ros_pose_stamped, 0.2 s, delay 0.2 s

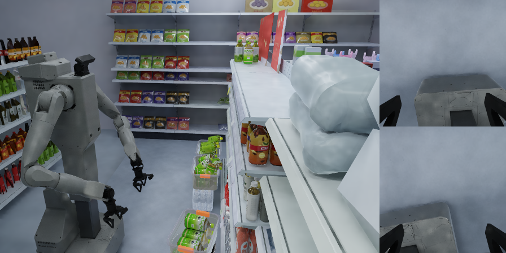R 339 -260 -819, 20 -4 -98, -22 -98 -1, 89. L 411 75 -765, 15 -2 -99, -8 -100 1, 89. Base. Camera 1003 -1695 385, -12 93 -34, 99 13 0
right_pose: {position: {x: 0.3385, y: -0.2598, z: -0.8188}, orientation: {x: 0.989, y: -0.109, z: 0.104, w: 0.007}}
right_gripper: {position: 0.0891}
left_pose: {position: {x: 0.4112, y: 0.0753, z: -0.7648}, orientation: {x: 0.996, y: -0.040, z: 0.075, w: 0.008}}
left_gripper: {position: 0.0888}
base: {forward: 0.0000, left: 0.0000, turn_left: 0.000}

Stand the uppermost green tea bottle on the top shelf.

right_pose: {position: {x: 0.3380, y: -0.2595, z: -0.8259}, orientation: {x: 0.989, y: -0.109, z: 0.103, w: 0.008}}
left_pose: {position: {x: 0.4005, y: 0.0308, z: -0.7775}, orientation: {x: 0.994, y: -0.066, z: 0.085, w: 0.011}}
